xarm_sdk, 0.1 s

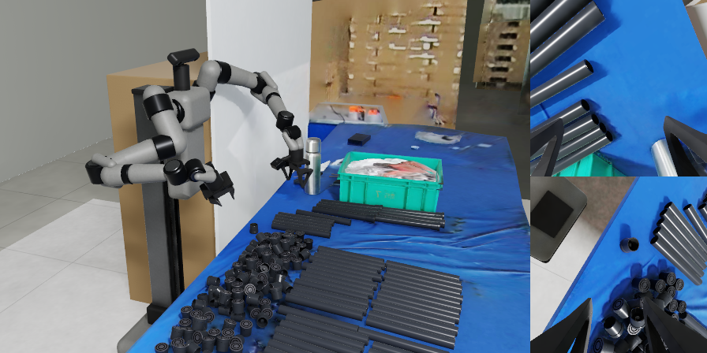R 254 -217 167, 14 56 -82, 75 48 46, 44. L 391 137 129, 0 2 -100, -82 57 1, 89. Camera 928 -1648 826, -33 88 -34, 94 35 0
right.set_servo_cartesian([254.4, -217.0, 166.8, 150.7, -20.5, 134.0])
right.set_gripper_position(415)
left.set_servo_cartesian([391.1, 136.8, 128.8, 179.2, 1.0, -125.1])
left.set_gripper_position(843)

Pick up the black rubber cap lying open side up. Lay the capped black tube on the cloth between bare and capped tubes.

right.set_servo_cartesian([260.7, -210.9, 149.3, 150.2, -27.6, 129.0])
right.set_gripper_position(424)
left.set_servo_cartesian([406.1, 128.8, 132.6, 179.6, 1.3, -130.1])
